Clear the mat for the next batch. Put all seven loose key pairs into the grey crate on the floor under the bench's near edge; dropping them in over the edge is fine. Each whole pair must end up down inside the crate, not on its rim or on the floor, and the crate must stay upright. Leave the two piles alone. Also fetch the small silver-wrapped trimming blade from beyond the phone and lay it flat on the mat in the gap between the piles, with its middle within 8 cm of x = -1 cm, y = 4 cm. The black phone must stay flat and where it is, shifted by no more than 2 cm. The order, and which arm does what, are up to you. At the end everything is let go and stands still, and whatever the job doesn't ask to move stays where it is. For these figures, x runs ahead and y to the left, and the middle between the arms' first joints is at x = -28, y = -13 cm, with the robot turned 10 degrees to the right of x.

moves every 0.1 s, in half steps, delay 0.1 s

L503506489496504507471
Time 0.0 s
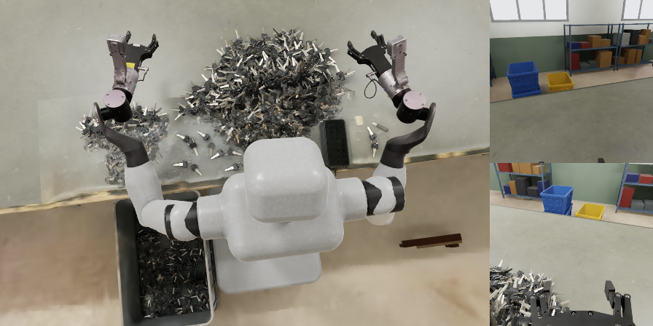C581 R587780387461524589591498540071e602807262 L425786393514528595599499485071e433803262

L506514478492510515471
L511522464485516523480
L513528455483518527495
L512528453483520529500
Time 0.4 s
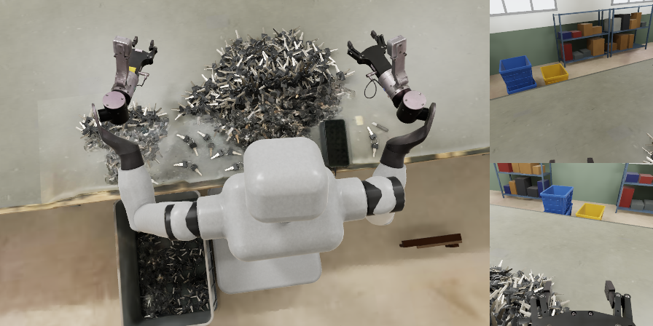C581 R587780387461524589591498540071e602807262 L427789388518536591597509477043e427800258

L514530453483522527500
L512528453483524527500
L512528453483524527500
L510528454483524527500
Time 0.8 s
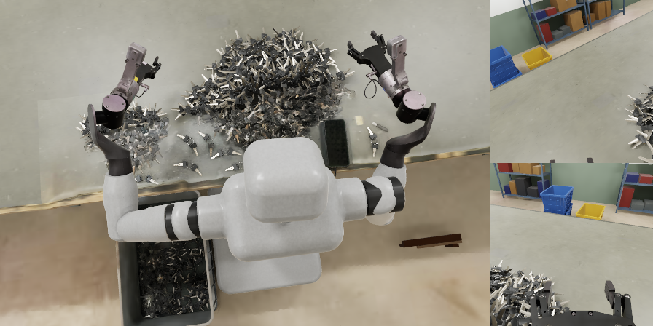C581 R587780387461524589591498540071e602807262 L430794379524551583589523460042e416791251

L512528453484526527500
L513526455484526527500
L513528455484526527500
L513526455484526525500
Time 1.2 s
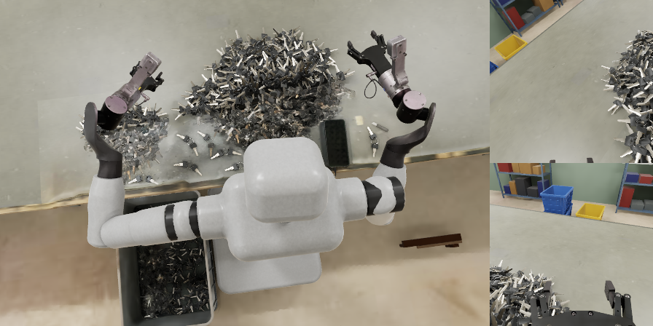C581 R587780387461524589591498540071e602807262 L433799370527564572575533442042e408781247

L511526456483528523500
L511526456483528523500
L509526456484528525500
L511524458483528523500
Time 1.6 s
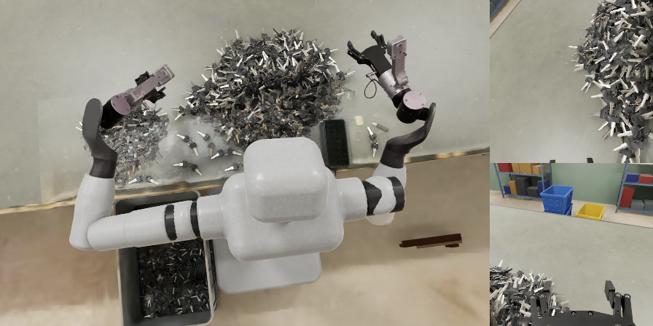C581 R587780387461524589591498540071e602807262 L435804361529576558556536425042e401770246

L512522460485528523500
L512520460485530521500
L513520457485530521500
L510520460485530521500e487458514
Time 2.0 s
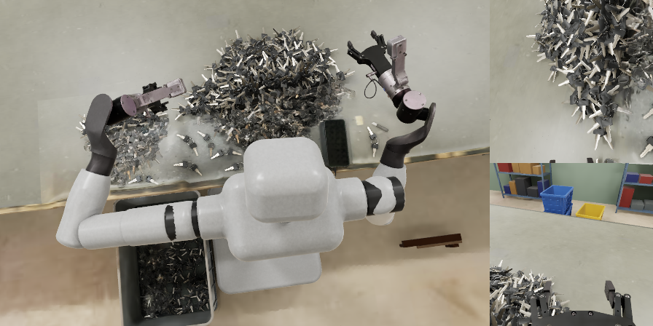C581 R587780387461524589591498540071e602807262 L438810352527586543534533412042e398761248

L513524457484532519500e490466517
L509524458484530519500
L511526458486530516500
L518530458487532514500
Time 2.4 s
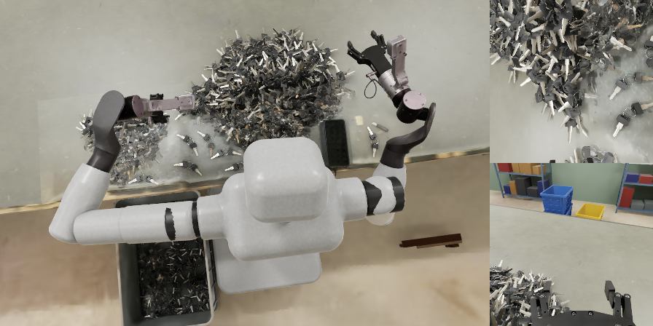C581 R587780387461524589591498540071e602807262 L439815343522594527509526404042e397757251

L517534454486534516500e498492515
L517536456487532514500e498490515
L509530464489526513500
L509526471492520510500
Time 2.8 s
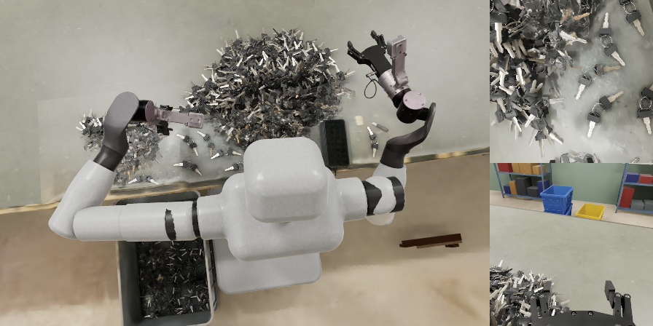C581 R587780387461524589591498540071e602807262 L442822334516598514486516402042e396756253

L511522478495516505500
L507520481495514505500e498488509
L506520482495512503500e496484509
L503512489497510503500
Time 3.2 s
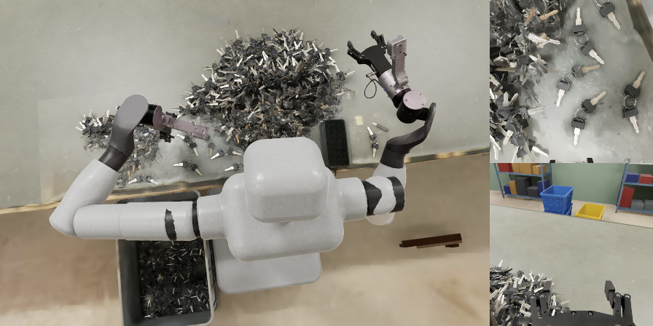C581 R587780387461524589591498540071e602807262 L444827329513599508474511404042e397757255

L502510491497508503500
L502510491497506505500
L504510491499506502500
L506510490499508502500e498486507
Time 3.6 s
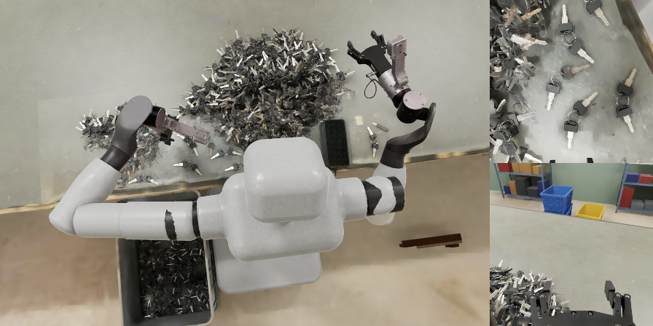C581 R587780387461524589591498540071e602807262 L444829328511599505469508405042e397756256

L502508493e496484507
hold
hold
hold
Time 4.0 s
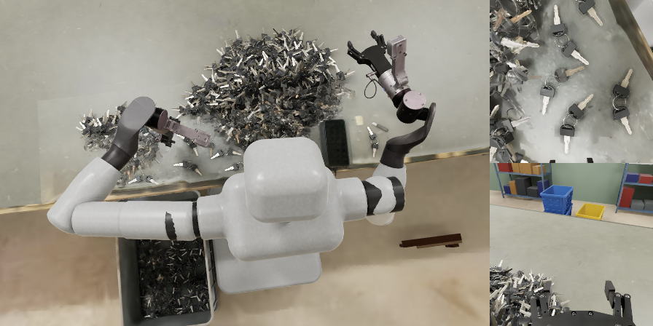C581 R587780387461524589591498540071e602807262 L444830326510599504466507406042e396755257

hold
L506502500
L510506499499500502500
L510508499
L512508499497500503500
L512508499
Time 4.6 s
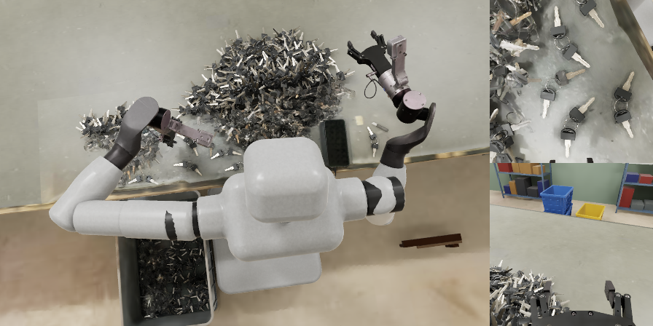C581 R587780387461524589591498540071e602807262 L446831326508600503466506406042e397756258

L513508501499500502500e501494520
L511508501499500504500e501492520
L509506502
L513506501499500502500
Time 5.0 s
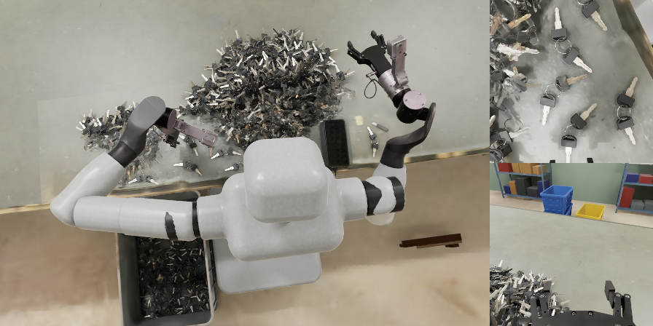C581 R587780387461524589591498540071e602807262 L448833326506600502466504406042e397756261

L510508499497500503500
L510510499497500503500
L506510500
L506512500499500504500e501490520
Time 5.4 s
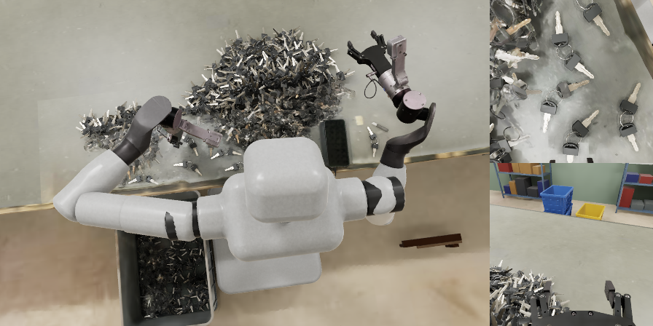C581 R587780387461524589591498540071e602807262 L450835326504600501466502406042e398757264

L504514501e502488522
L503510503499500504500
L501512502
L502514499
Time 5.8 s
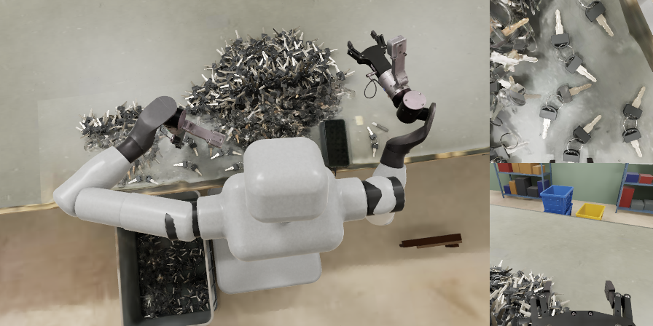C581 R587780387461524589591498540071e602807262 L451837326502600500466501406042e398756267

L500514500
L499514498e499486511
L500512500e499482513
L495506503
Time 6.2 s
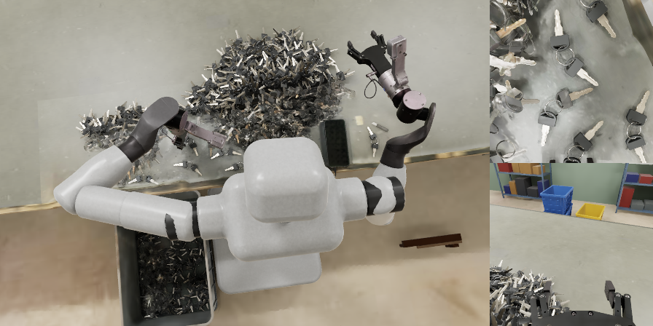C581 R587780387461524589591498540071e602807262 L452840326502600500466501406042e398755269

L497506503
L498510501
L500510500
L500500500
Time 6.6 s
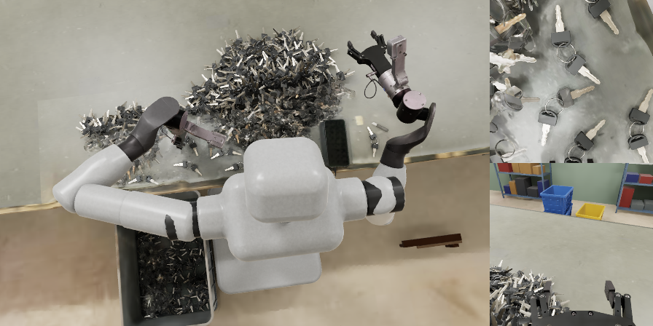C581 R587780387461524589591498540071e602807262 L451840326502600500466501406042e398754269

hold
L500498500
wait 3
L504500499
L505500497
L505502497500502500489
L501504498500502500489
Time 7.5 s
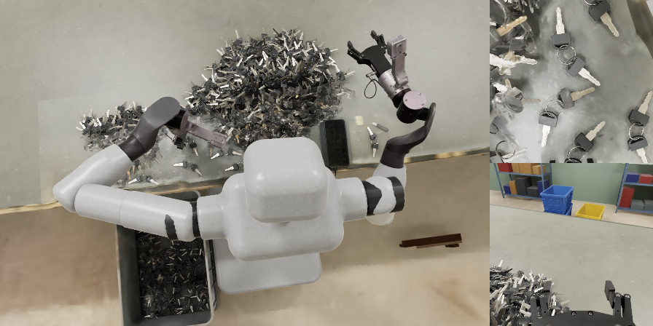C581 R587780387461524589591498540071e602807262 L452840326502600500466501406040e398754270

L501504498500500500475e500488506
L499504498500500500481e500488506
L498500501501500502487
L498500501500500500491
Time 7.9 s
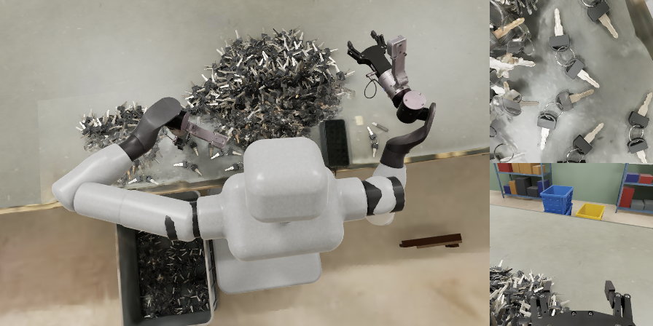C581 R587780387461524589591498540071e602807262 L452841326502600500466501406022e398753270

L500500500500500500491
L499502498500500500492
hold
hold
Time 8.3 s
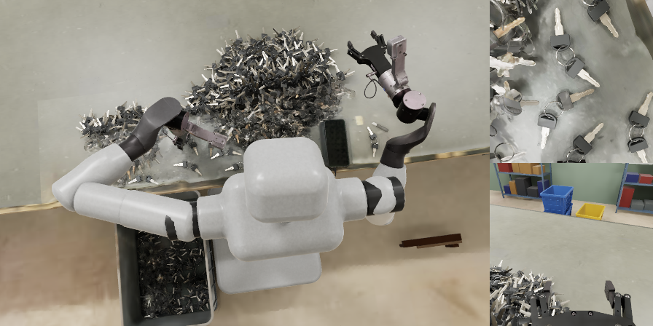C581 R587780387461524589591498540071e602807262 L452841326502600500466501406022e398753270

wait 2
L501482502502500491490
L502462501504498482490
L496438501508496475490
L493424498508496469490
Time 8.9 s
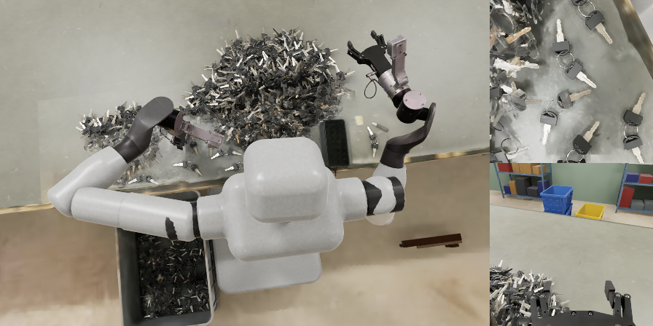C581 R587780387461524589591498540071e602807262 L453836325511599501467505406022e397750264

L475422478513496470490
L460426459515496471490
L453454442511496480490
L451480441510494491490
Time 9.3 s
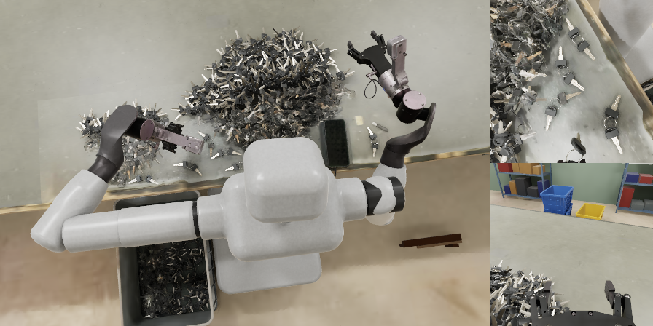C581 R587780387461524589591498540071e602807262 L449822319532594510470520406022e395739244

L459494439506496492490
L458498437503498495490
L456500437
L459502439
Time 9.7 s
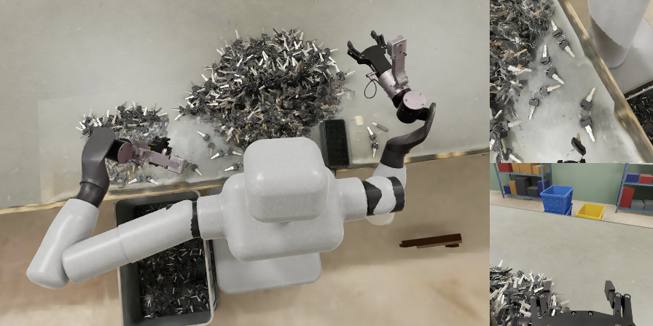C581 R587780387461524589591498540071e602807262 L440819308536592515473526407022e400730226

L461502438494498500490
L460502434490498501490
L456502437488498501490
L456504437482500503490
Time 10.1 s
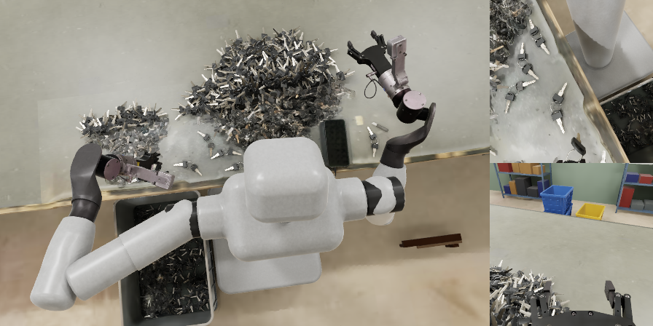C581 R587780387461524589591498540071e602807262 L433820295536592511473522406022e405725217

L460504436478500502490
L463504440478500502490
L463508438476498504490e503472510
L466512435474498505490e500468516
